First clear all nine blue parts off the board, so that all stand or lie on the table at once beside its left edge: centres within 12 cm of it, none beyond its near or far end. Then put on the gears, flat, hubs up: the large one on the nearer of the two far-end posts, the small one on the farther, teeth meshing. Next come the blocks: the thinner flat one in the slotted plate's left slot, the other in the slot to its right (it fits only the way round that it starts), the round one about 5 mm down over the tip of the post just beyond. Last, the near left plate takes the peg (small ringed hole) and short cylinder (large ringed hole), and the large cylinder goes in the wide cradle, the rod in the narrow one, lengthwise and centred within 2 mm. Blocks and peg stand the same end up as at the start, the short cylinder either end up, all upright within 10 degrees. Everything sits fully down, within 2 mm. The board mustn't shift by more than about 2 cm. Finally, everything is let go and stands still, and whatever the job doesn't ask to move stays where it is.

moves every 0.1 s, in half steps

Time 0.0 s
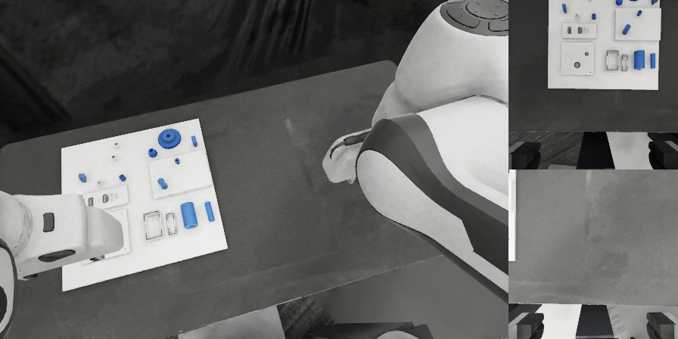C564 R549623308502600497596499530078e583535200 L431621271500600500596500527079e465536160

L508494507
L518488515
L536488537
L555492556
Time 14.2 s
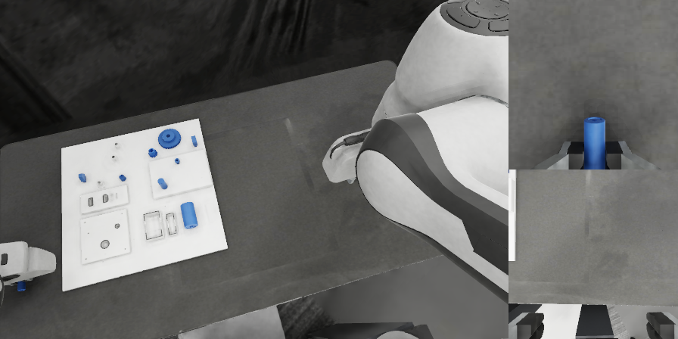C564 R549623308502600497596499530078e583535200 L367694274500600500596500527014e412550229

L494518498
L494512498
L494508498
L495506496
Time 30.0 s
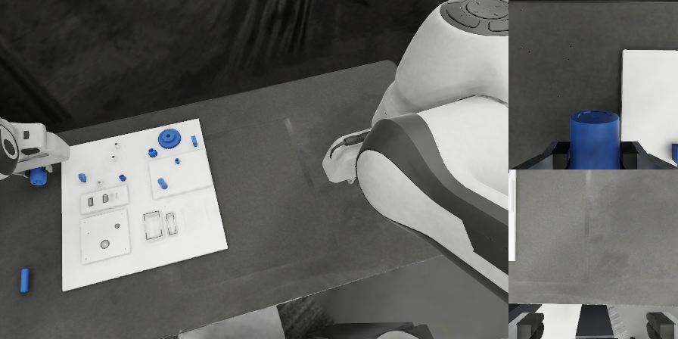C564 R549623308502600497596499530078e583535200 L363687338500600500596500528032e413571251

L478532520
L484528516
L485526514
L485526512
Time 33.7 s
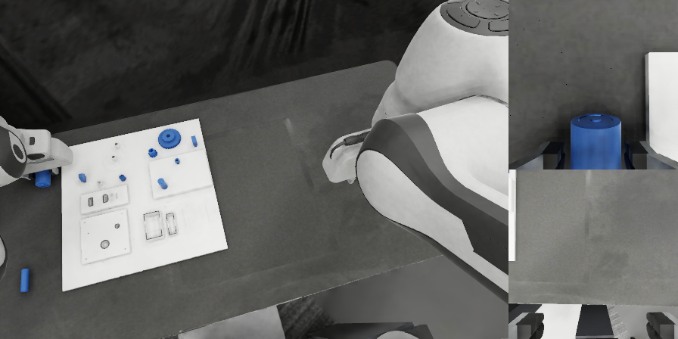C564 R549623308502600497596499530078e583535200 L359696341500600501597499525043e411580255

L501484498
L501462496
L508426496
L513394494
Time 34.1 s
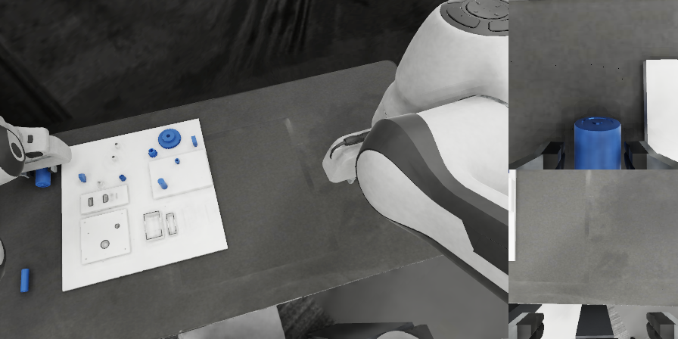C564 R549623308502600497596499530078e583535200 L358693342499600503597500525043e411579254

L542392487
L573402476495500496500
L597420469493500496500
L612446462491498495500
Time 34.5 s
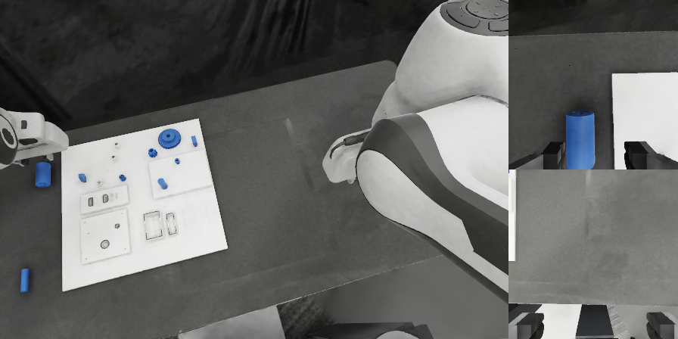C564 R549623308502600497596499530078e583535200 L365681343499600505597500524043e415570252

L620464458491496495500
L620474456492496497500
L589480460494496498500
L587482461496496501500
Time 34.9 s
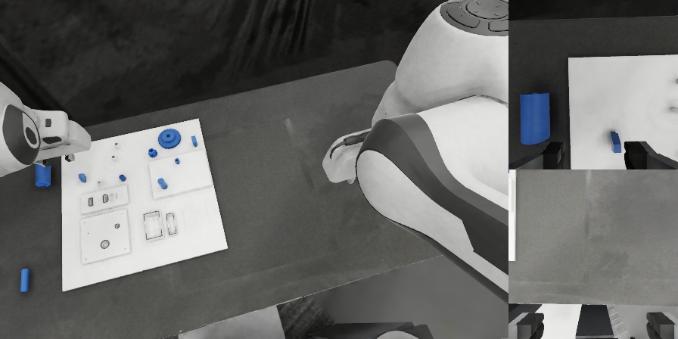C564 R549623308502600497596499530078e583535200 L380679341501600502597498523043e421563250

L586482463
L597484463
L580484468
L585484467497496501495
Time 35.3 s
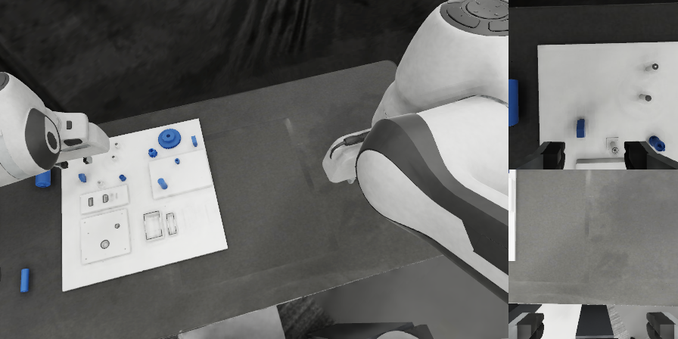C564 R549623308502600497596499530078e583535200 L391679340501600501597498523042e426559249

L587484466497496501495
L596484465499496502491
L578484467499496502493
L583484467499496502495
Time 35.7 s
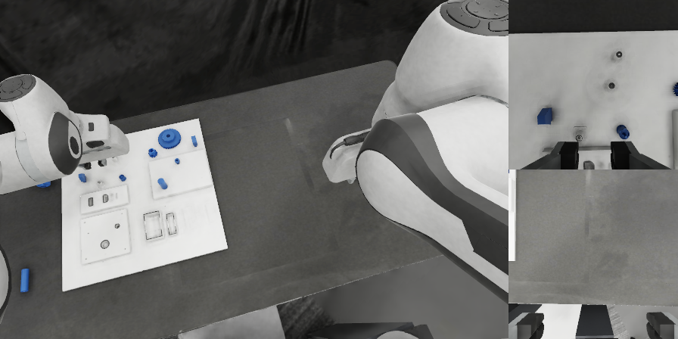C564 R549623308502600497596499530078e583535200 L403679338502600502597498524025e430556249

L585484465
L595484462
L577484467
L581484466
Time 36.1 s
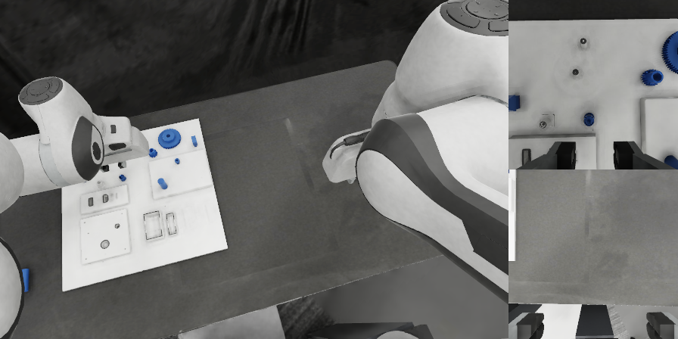C564 R549623308502600497596499530078e583535200 L415679337502600502597497524028e434553248

L584484465
L592486463
L596488465
L590490465
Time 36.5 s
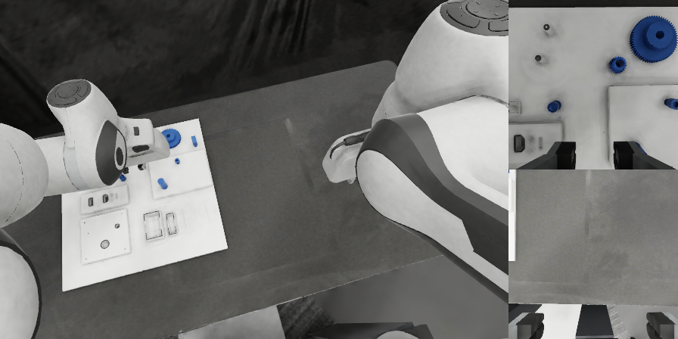C564 R549623308502600497596499530078e583535200 L427678335503600502597497524028e439551247

L575492466
L553492469
L539496471496496505500
L530498472496496505500
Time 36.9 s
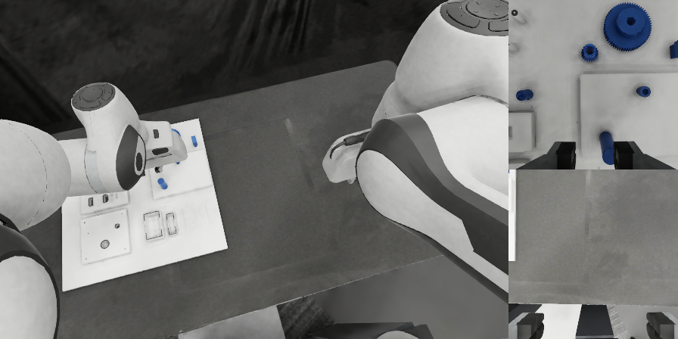C564 R549623308502600497596499530078e583535200 L436679334503600501597497525028e442550247

L525500475
L523502476
L520502477
L515502480
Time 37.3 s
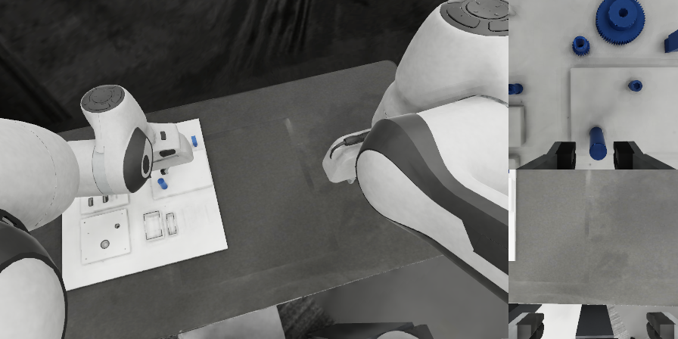C564 R549623308502600497596499530078e583535200 L439680333503600500597497525028e443550247

L511506480
L508510482
L506512483
L503512484
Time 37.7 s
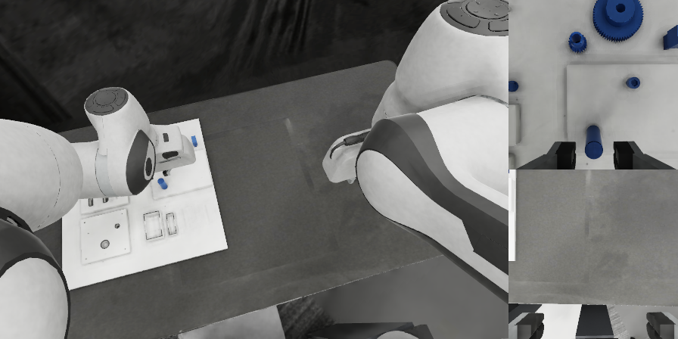C564 R549623308502600497596499530078e583535200 L440681333503600501597497525028e444551247

L503508484
L503504486
L503502486
L503502486
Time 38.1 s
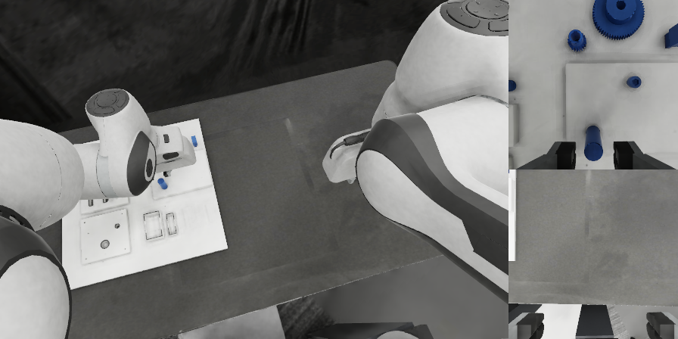C564 R549623308502600497596499530078e583535200 L440682333502600500597498525028e444551248

L503502486
L503500486
L501498490
L500496494
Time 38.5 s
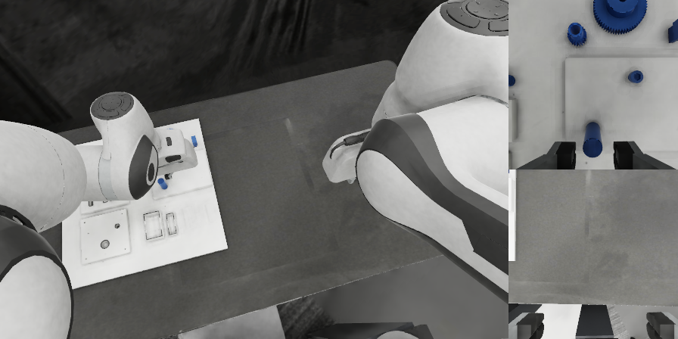C564 R549623308502600497596499530078e583535200 L441683331501600500597499526028e444551248

L497494495
L497492497
L499492497
L501494498
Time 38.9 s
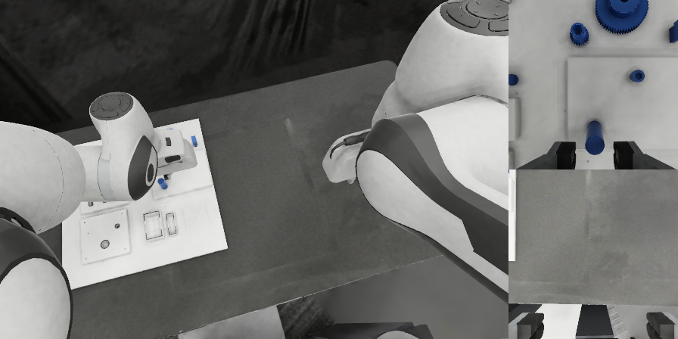C564 R549623308502600497596499530078e583535200 L440682331501600500597499526028e444550247

hold
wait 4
L499514504
L500524506
L500528506
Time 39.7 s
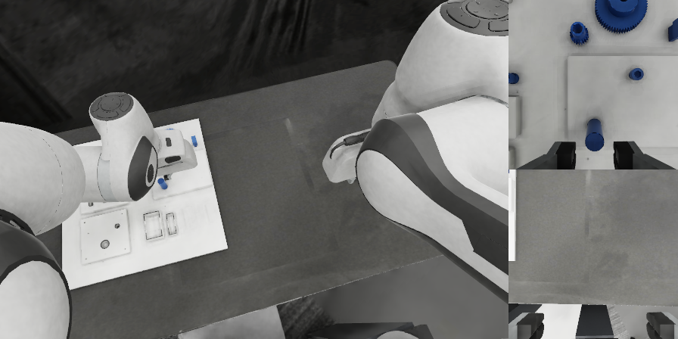C564 R549623308502600497596499530078e583535200 L440682330500600500597500526028e444550247

L500534506
L499536508
L499536510
L499532510
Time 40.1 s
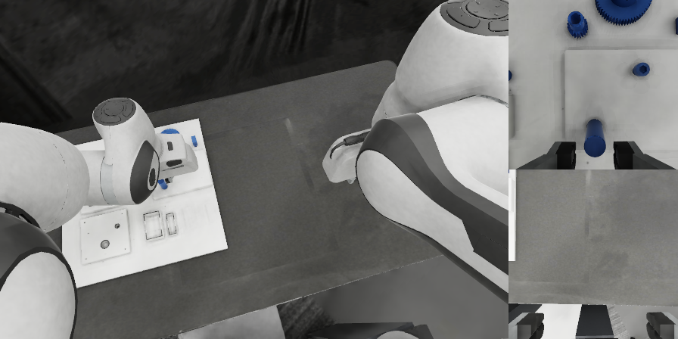C564 R549623308502600497596499530078e583535200 L441685330501600499597500526028e444552249

L499530510
L499530510
L498524512
L498520512
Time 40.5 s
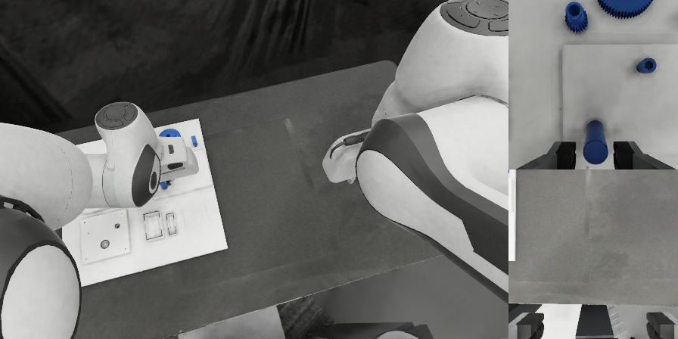C564 R549623308502600497596499530078e583535200 L441687329501600499597500526028e444553250

L498516512
L497514514
L497514514
L497514514
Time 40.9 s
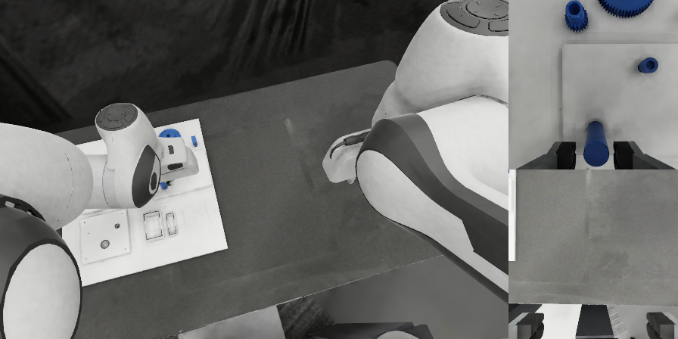C564 R549623308502600497596499530078e583535200 L441688329501600500597500526028e444553250

L498512512
L500510513
L499506508
L500502506
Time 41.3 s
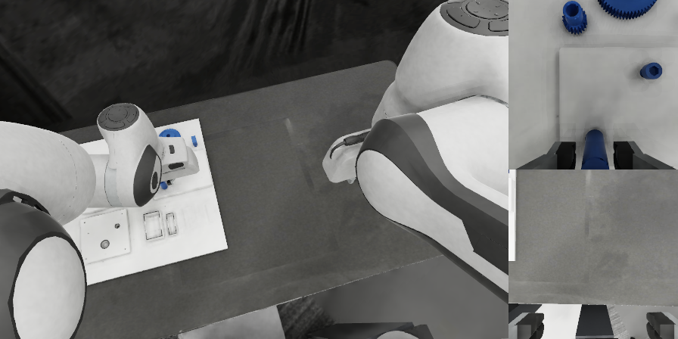C564 R549623308502600497596499530078e583535200 L440690331501600500597499526028e444554251

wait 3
L501498498
L501498496
L501498496
L499498496
L499498496
L499498496
L499498496500502500494
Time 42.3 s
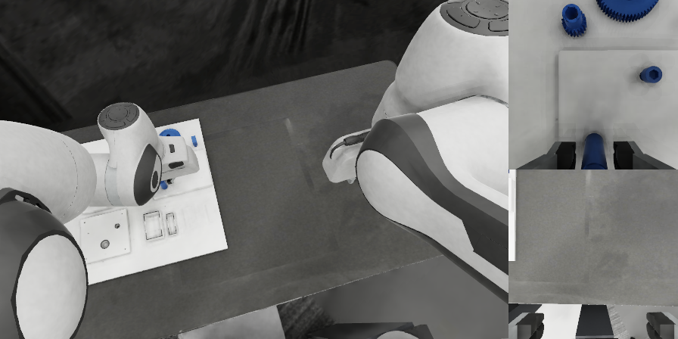C564 R549623308502600497596499530078e583535200 L440690331501600500597499526027e443555252

L501498496500502500494
L501498496500500500489
L501498496501500498491
L501498496501500498490
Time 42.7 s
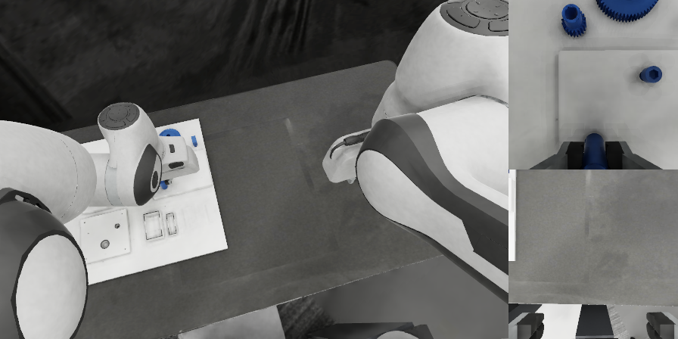C564 R549623308502600497596499530078e583535200 L440690331500600500597500526015e443555252

L501498496501500498492
L501498496501500498495
L501498496501500498495
L501494496501500498504
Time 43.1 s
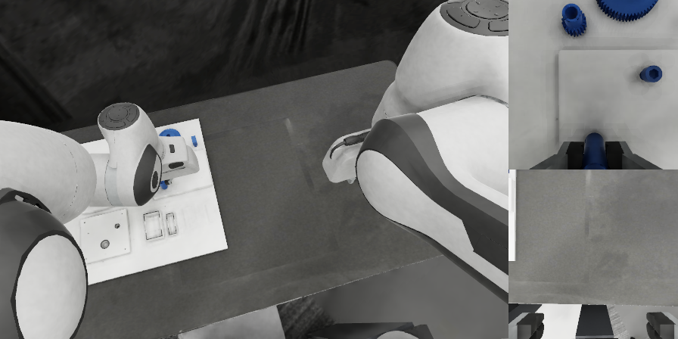C564 R549623308502600497596499530078e583535200 L440690331500600500597500526015e443555252

L501492498
L501488498
L501484498
L501482498
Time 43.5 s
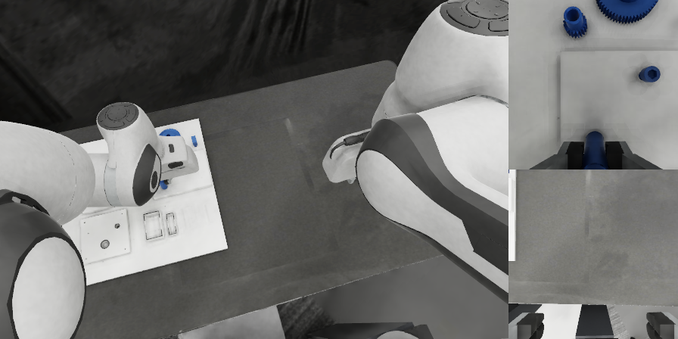C564 R549623308502600497596499530078e583535200 L440689331500600501597499526015e444554251

L501480498
L501476498
L501474498
L501470498
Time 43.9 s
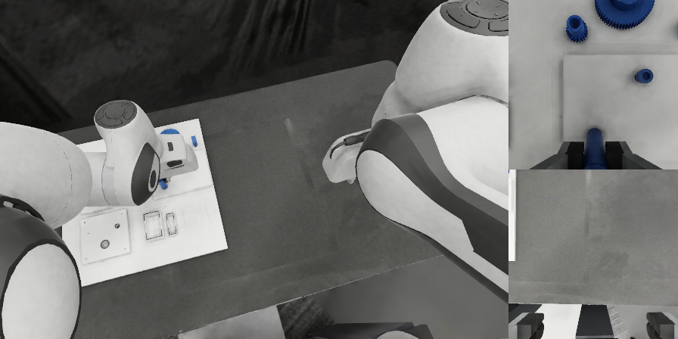C564 R549623308502600497596499530078e583535200 L440686331500600502597499526015e444553249

L501466496
L493458489
L484452478
L463460458
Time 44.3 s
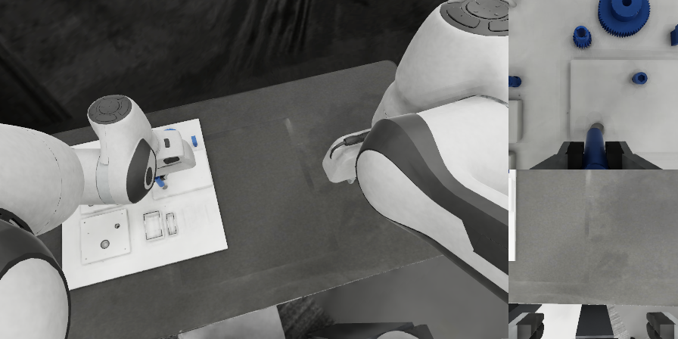C564 R549623308502600497596499530078e583535200 L439682331500600502596499527015e443550246

L446472442
L438482433
L433490429
L433492429
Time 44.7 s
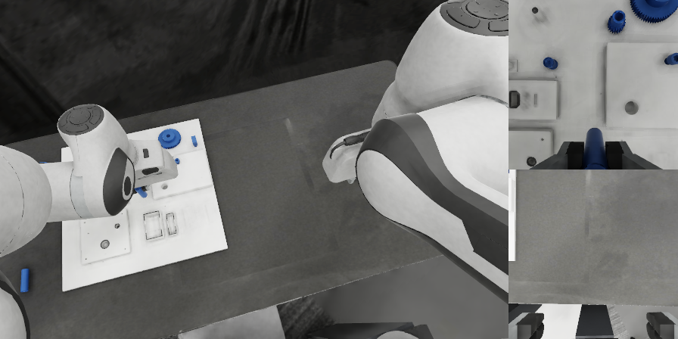C564 R549623308502600497596499530078e583535200 L429679322500600500596500527015e441546241

L432492431
L449492449
L448492449
L446492448
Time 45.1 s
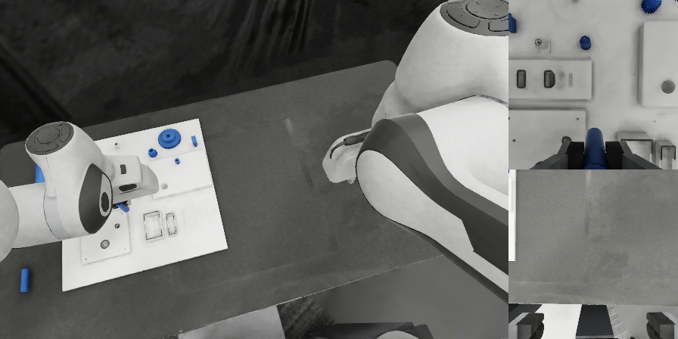C564 R549623308502600497596499530078e583535200 L420679313501600499596500527015e438543237

L436494440
L446494453
L443494449
L442494447
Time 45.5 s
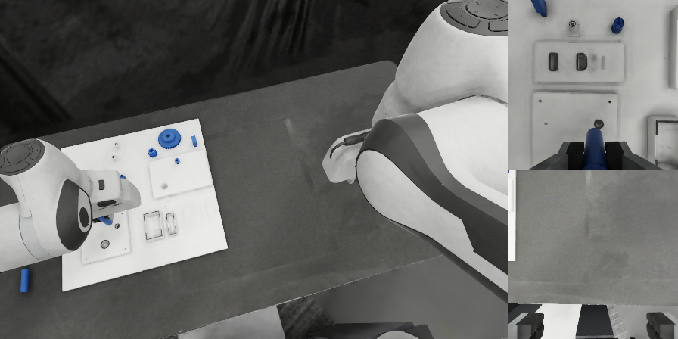C564 R549623308502600497596499530078e583535200 L412679305501600499596499527015e436542233

L435494442
L448494453
L444494452
L441494449
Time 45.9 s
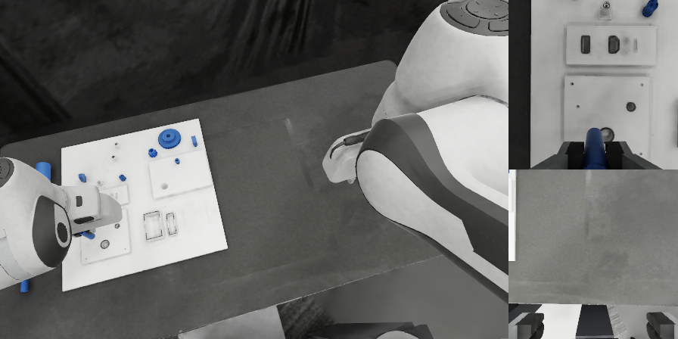C564 R549623308502600497596499530078e583535200 L403679297501600499596499527015e433540230

L435494442
L446496454
L442498451
L441500451
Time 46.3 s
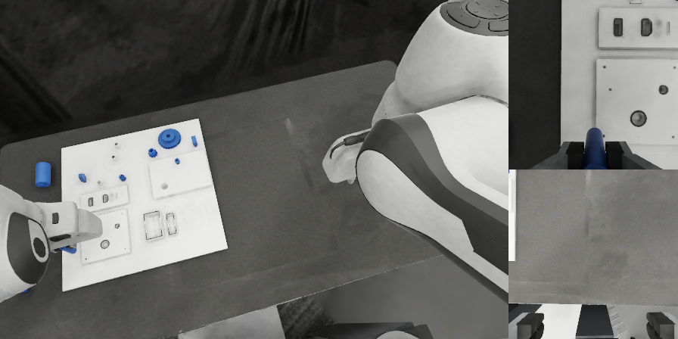C564 R549623308502600497596499530078e583535200 L394679288501600499596499527015e431540226

L434504444
L447502457
L449510458
L453514463
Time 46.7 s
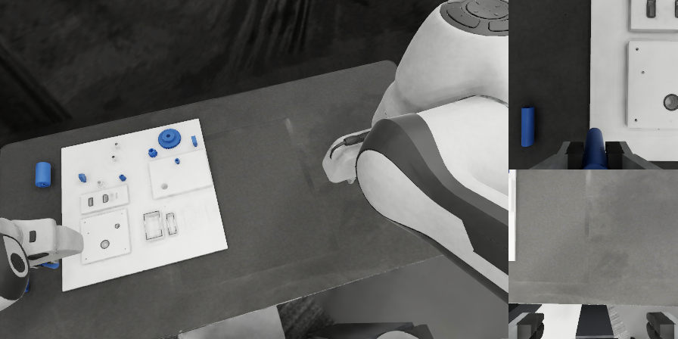C564 R549623308502600497596499530078e583535200 L386680281501600500596499527015e428540224

L454520466
L461520472
L468528481
L476532490
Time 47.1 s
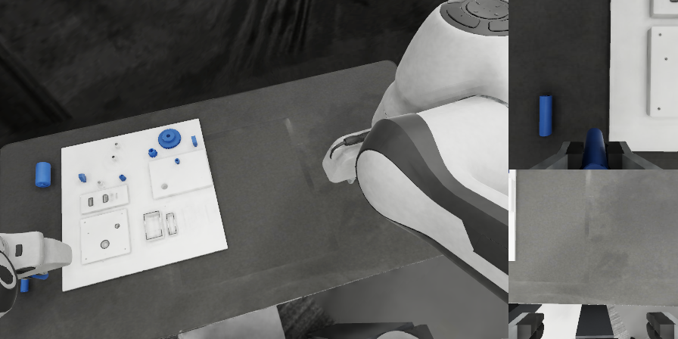C564 R549623308502600497596499530078e583535200 L382682276501600500596499527015e426540223

L480536496
L482534498
L482532498
L480526502
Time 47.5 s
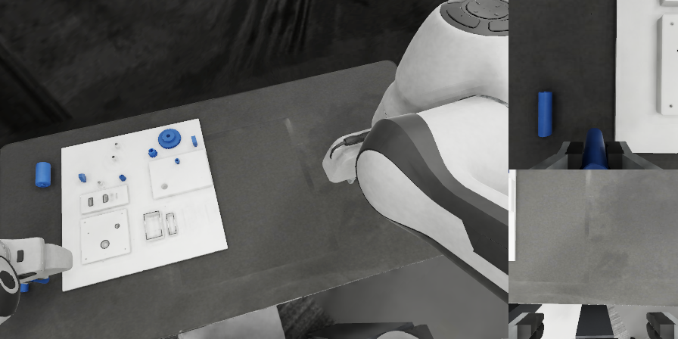C564 R549623308502600497596499530078e583535200 L381685274501600500596499527015e424542225

L482526504
L483526507
L482528509
L482524509
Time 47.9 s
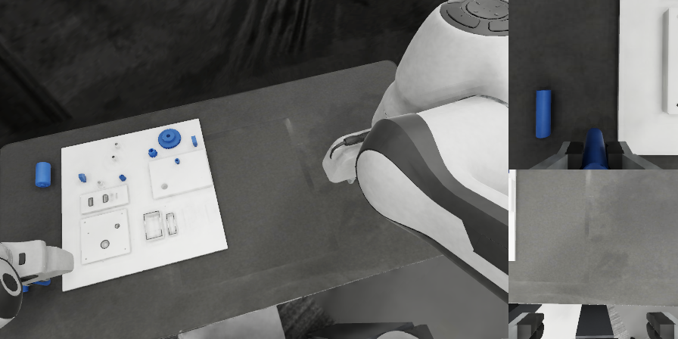C564 R549623308502600497596499530078e583535200 L381687273501600500596499527015e422543226

L482520509
L482516511
L481514513
L481512513
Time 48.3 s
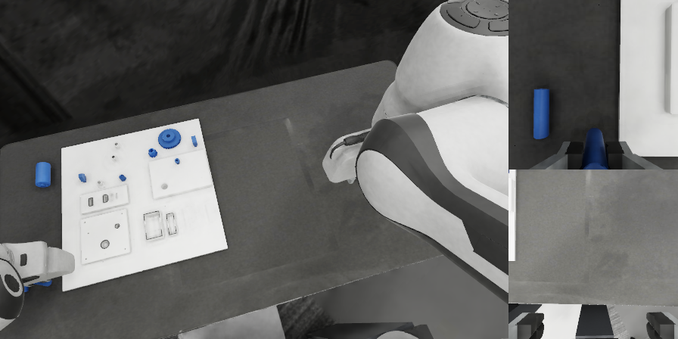C564 R549623308502600497596499530078e583535200 L381688273501600500596499527015e422543226

L481512513
L484512509
L489510507
L494506504
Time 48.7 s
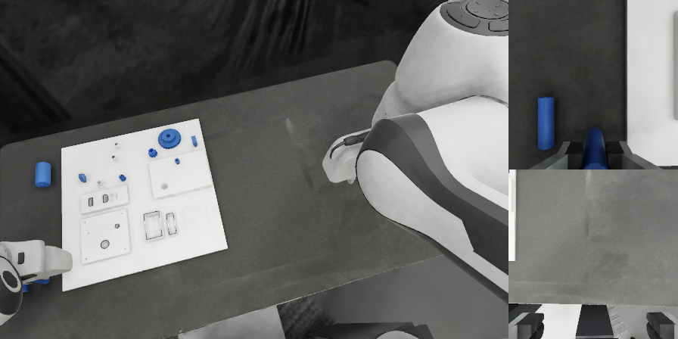C564 R549623308502600497596499530078e583535200 L378689274501600500597499526015e420545227

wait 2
L503496499
L503496499
L503496499
L503496499
L503496499
L503496499
L503496499
L503496499
L502500501
L499504502
L499508502
L501512503
L502514501
L502514501
L503514499
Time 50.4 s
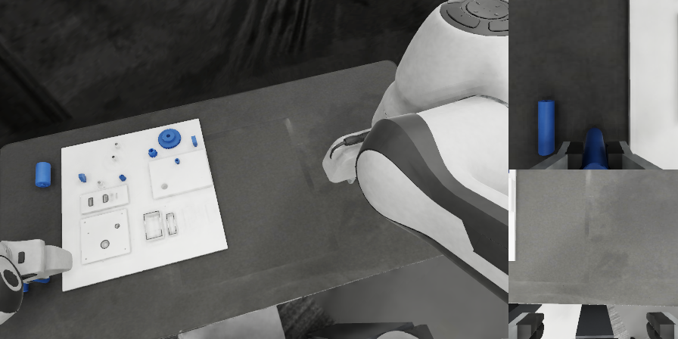C564 R549623308502600497596499530078e583535200 L378690275501600501597499526015e420545228

L503512499
L503512499500500500514
L503512499500500500513
L503512499500500500511
L503510499
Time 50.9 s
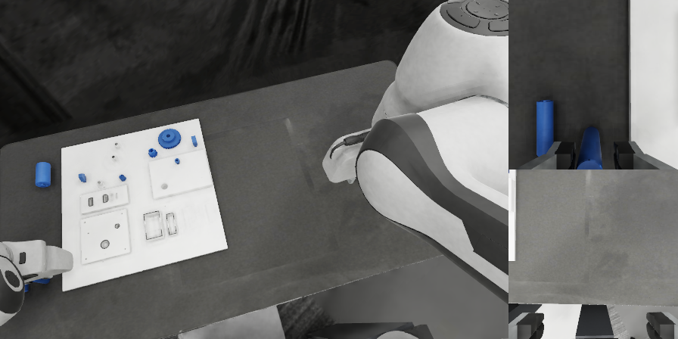C564 R549623308502600497596499530078e583535200 L378691275501600501597499526028e419546229

L503508499
hold
L502482501
L503462499
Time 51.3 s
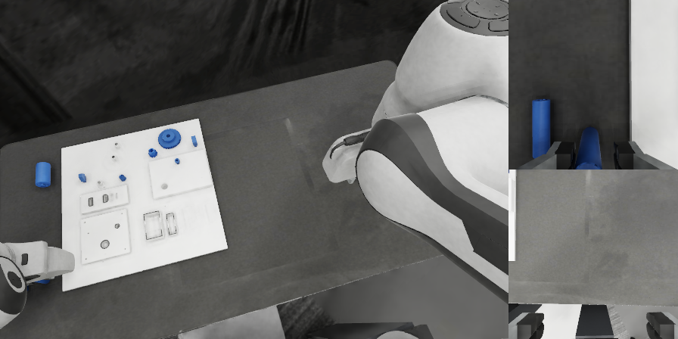C564 R549623308502600497596499530078e583535200 L378692275501600501597499526028e419546229

L505428504
L509396505
L532404523
L556422542
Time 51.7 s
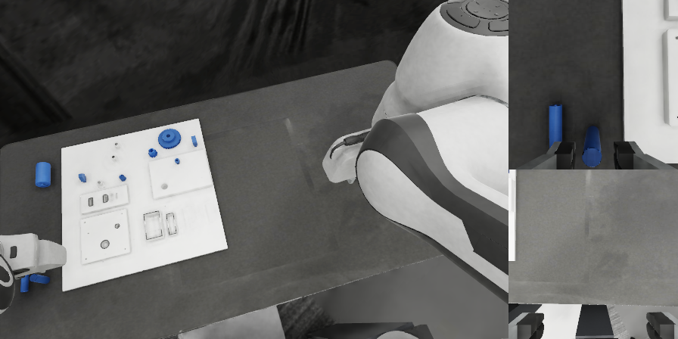C564 R549623308502600497596499530078e583535200 L378683278500600502597500525028e424542225

L575448554
L587472563
L586484565495496496500
L580488565494496498500
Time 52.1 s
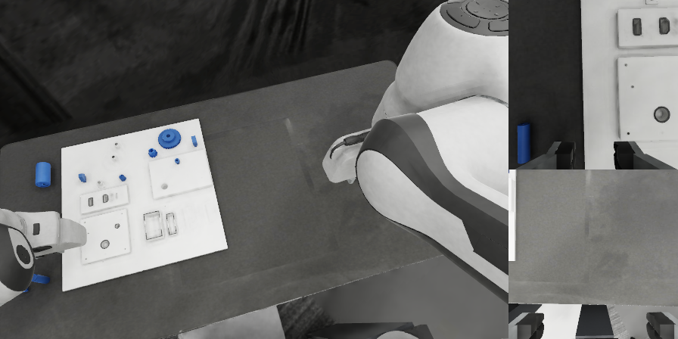C564 R549623308502600497596499530078e583535200 L390679288500600503597499523028e429540226

L552488545494496498500
L547488547494496498500
L546490551494496498500
L555492563494494498500
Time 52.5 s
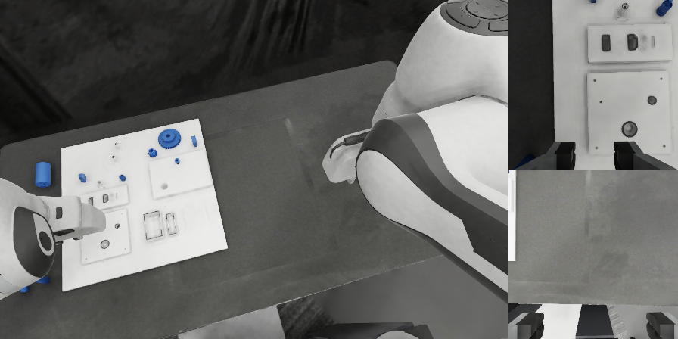C564 R549623308502600497596499530078e583535200 L398678295501600504597499524028e432540228

L544496551494496500500
L547498556494496500500
L550500559494496500500
L555498569494496500500
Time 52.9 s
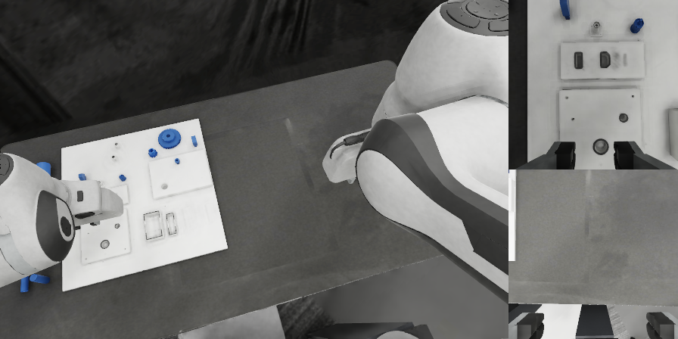C564 R549623308502600497596499530078e583535200 L406678303501600504597498524028e435541231

L541498554494496500500
L544498557492498499500
L545498559492498499500
L553498568493496502500
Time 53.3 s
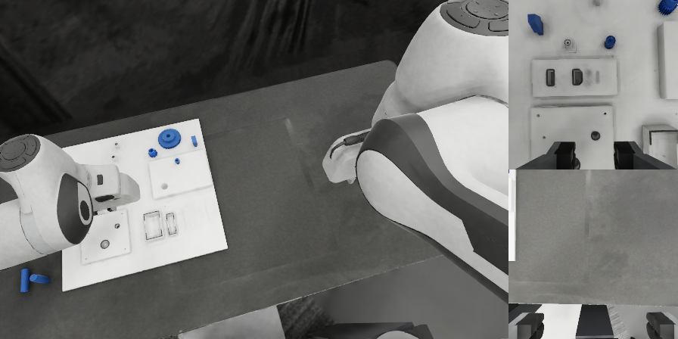C564 R549623308502600497596499530078e583535200 L414678311502600504597498524028e437542234

L540498556493496502500
L546500558493496502500
L547500560493496502500
L555498569493496502500
